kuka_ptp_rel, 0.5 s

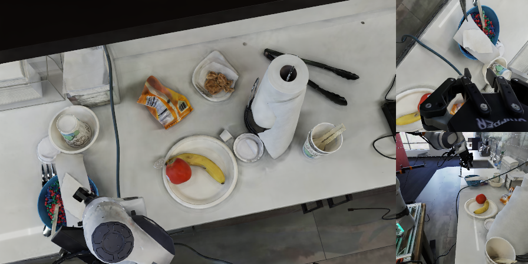R joints 36 -10 -13 -138 -10 156 91, 534 227 206, 41 16 -90, 78 45 44, 40. Camera 308 51 1199, 27 -12 -95, -43 -90 0

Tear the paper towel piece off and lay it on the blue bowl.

PTP_REL {A1 -3.44, A2 0.43, A3 3.49, A4 0.01, A5 1.55, A6 0.30, A7 -1.12}
GRIP(40.6)
